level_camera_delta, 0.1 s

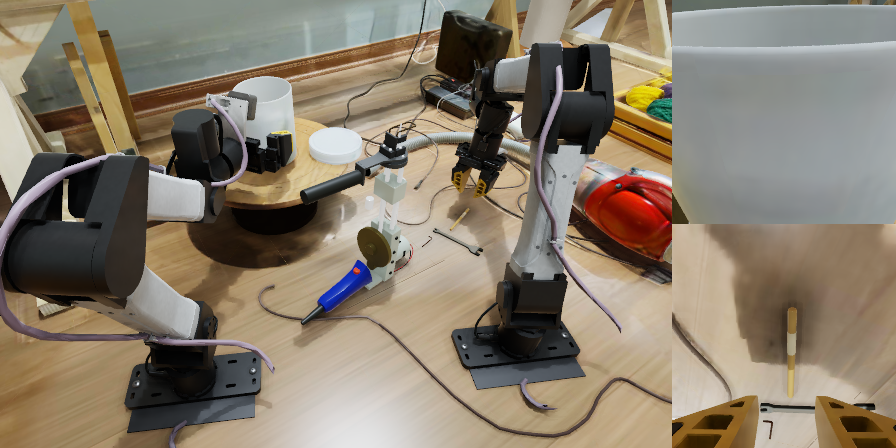R 294 544 720, -11 99 -12, 79 1 -61, 27. L -139 385 688, 39 5 92, 92 -1 -39, 92. Camera 615, 0 67 74, 100 0 0

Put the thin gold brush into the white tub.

R500509497497501498499 L500500500500500500490
